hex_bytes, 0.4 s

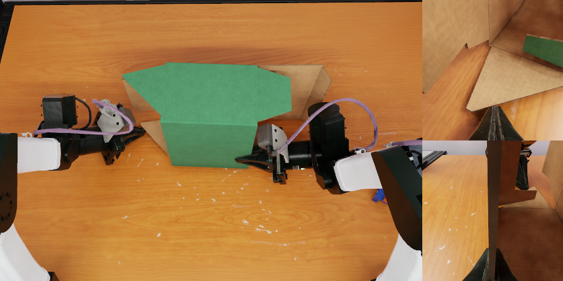R 47 789 299, -97 24 4, 4 1 100, 3. L -177 837 380, 78 50 37, 43 0 -90, 0. Camera 850, -2 92 40, 100 2 0

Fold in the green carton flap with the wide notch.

8048057FE80C7F9817FFF9C38727E180884D806FFF
